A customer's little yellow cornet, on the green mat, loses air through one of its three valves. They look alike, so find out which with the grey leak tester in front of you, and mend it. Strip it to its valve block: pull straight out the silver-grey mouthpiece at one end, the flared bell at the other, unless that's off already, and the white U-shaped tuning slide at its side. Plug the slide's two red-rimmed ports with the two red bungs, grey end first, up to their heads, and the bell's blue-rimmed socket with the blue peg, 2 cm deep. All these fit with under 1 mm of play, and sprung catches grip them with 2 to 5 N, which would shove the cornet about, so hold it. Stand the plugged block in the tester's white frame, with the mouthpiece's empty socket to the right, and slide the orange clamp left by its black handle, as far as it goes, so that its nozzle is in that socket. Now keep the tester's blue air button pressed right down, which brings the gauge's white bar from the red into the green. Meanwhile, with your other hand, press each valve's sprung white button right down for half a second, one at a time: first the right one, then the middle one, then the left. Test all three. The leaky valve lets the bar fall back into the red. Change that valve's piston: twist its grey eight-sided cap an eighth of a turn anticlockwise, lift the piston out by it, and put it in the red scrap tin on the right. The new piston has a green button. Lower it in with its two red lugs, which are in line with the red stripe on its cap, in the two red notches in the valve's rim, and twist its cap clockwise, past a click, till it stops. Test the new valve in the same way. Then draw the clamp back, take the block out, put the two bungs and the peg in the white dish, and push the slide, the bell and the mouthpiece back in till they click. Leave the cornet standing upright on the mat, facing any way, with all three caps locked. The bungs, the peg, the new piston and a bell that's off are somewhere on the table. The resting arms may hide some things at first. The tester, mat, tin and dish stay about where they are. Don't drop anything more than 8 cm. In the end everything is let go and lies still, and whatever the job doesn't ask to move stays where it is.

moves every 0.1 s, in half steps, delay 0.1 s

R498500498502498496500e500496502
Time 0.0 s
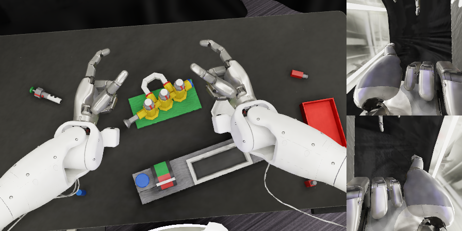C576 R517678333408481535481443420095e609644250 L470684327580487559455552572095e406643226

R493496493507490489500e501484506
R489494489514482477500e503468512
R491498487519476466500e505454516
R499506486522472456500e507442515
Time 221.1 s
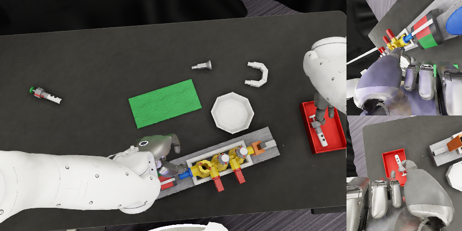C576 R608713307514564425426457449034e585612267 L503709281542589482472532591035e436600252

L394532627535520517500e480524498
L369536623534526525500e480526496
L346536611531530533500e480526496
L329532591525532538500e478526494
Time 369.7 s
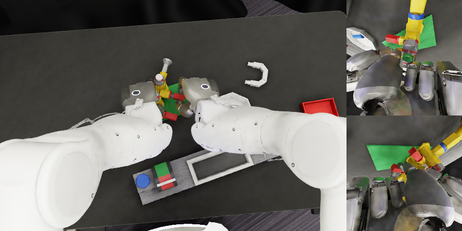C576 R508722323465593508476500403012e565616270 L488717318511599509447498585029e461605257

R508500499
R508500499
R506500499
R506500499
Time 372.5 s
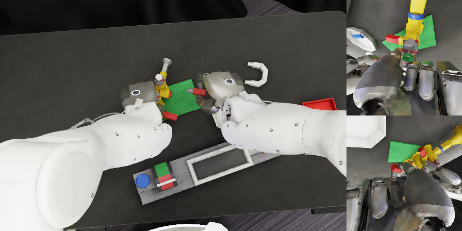C576 R525713325464592513488510401012e584610266 L488717318511599509447498585029e461605257

R581492495516482499491e589514470
R577494489516480499491e585514465
R572496482514482499491e576514462
R562498479510486499491e563512463
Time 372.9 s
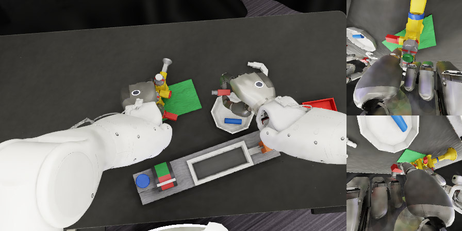C576 R541711322462591519503522402012e601613260 L488717318511599509447498585029e461605257

R546500482508490499491e547510470
R525500488506494499491e526506482
R508500497e508502495
hold
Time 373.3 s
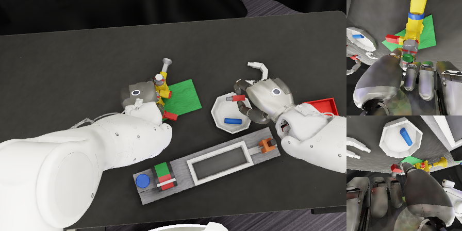C576 R548711320462590521509526404012e609615256 L488717318511599509447498585029e461605257

hold
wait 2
R500520500e496516504
R500558500e487546513
R498564498e483552513
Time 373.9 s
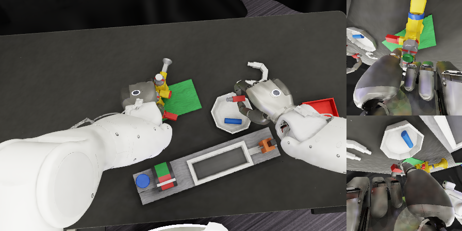C576 R548717320462590521508526404012e608617256 L488717318511599509447498585029e461605257

R498532496e492526505
R498506500
hold
hold
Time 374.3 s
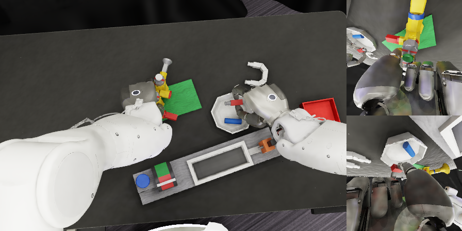C576 R548721320462590521509526404012e606623257 L488717318511599509447498585029e461605257

hold
R500512500e496512502
R500538500e490532505
R498542498e488536505
R498520498e494518501
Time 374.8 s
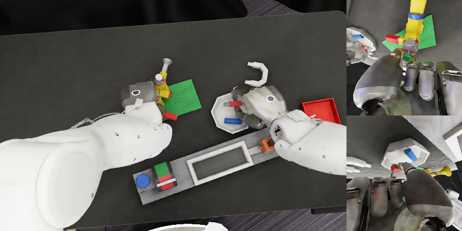C576 R548726319461590521509526404012e605626258 L488717318511599509447498585029e461605257

R500518502e494514501
R496510502e496510502
R501514508e494514503
R499516508e492514503
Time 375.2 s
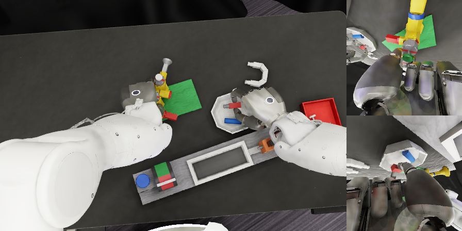C576 R548726319461590520509525404012e606626258 L488717318511599509447498585029e461605257

R499512508e494512503
R501516508e492514503
R499510510e494512503
R501514512e492514503
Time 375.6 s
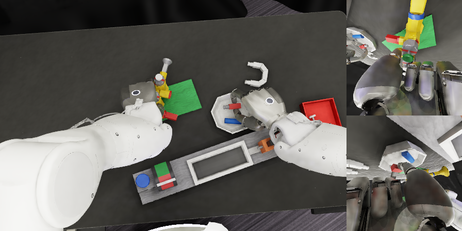C576 R548726318461590519509525404012e606626258 L488717318511599509447498585029e461605257

R497514512e490516505
R497514506e492512503
R495510506e492510503
R499512516e490516505
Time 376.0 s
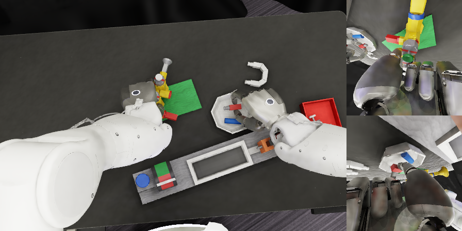C576 R548726318461590519509525404012e606626257 L488717318511599509447498585029e461605257

R499514516e490516505
R497514508e492512505
R493510505e492510503
R499512516e490516505
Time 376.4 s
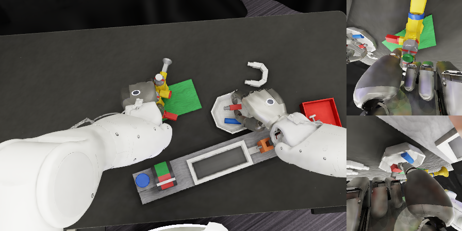C576 R548726318461590519509525404012e606626257 L488717318511599509447498585029e461605257

R499514512e490514505
R495510510e492510505
R502512520e490514505
R500514518e490516505
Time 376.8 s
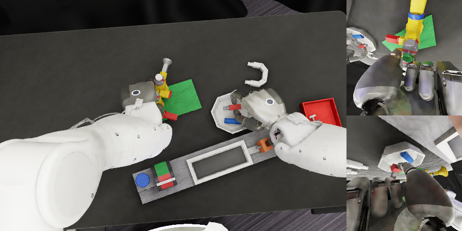C576 R548726319461590520509525404012e606626258 L488717318511599509447498585029e461605257

R497512510e490512505
R493512505e490512505
R496506500
hold
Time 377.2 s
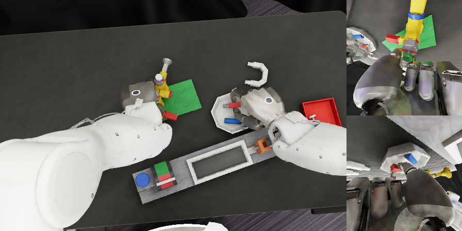C576 R548728320462590521509526404012e605628258 L488717318511599509447498585029e461605257

hold
R500500500500500500514
R500500500500500500512
R500500500500500500507
hold
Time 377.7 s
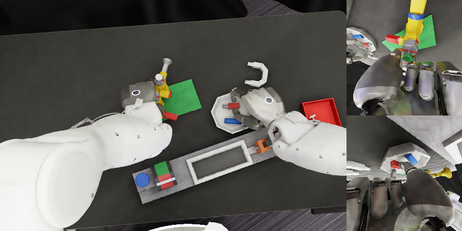C576 R548728320462590521509526404018e605627258 L488717318511599509447498585029e461605257

hold
hold
R500478500
R500456500
R502448502500500500510
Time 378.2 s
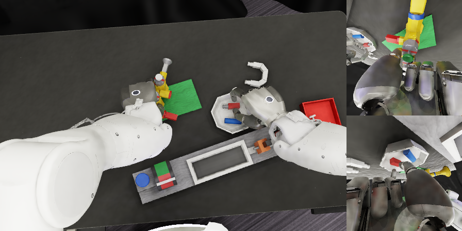C576 R548723320461590521509526404019e607625257 L488717318511599509447498585029e461605257

R502448500500500500510e532472479
R502472500500500500505e522490484
R502494502
hold
